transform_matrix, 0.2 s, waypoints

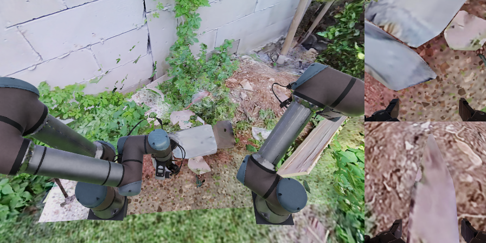R 655 -643 41, 27 6 -96, 46 -88 8, 87. L 156 113 162, 1 -1 -100, -58 -81 0, 88. Camera -194 9 1123, 54 3 -84, 3 -100 -2
right matrix: 0.845 0.462 0.270 0.655 0.465 -0.884 0.058 -0.643 0.265 0.077 -0.961 0.041; gripper: 0.087
left matrix: 0.812 -0.584 0.005 0.156 -0.584 -0.812 -0.007 0.113 0.008 0.002 -1.000 0.162; gripper: 0.088

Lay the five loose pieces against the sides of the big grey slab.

right matrix: 0.845 0.461 0.270 0.657 0.464 -0.884 0.056 -0.644 0.265 0.078 -0.961 0.037; gripper: 0.083
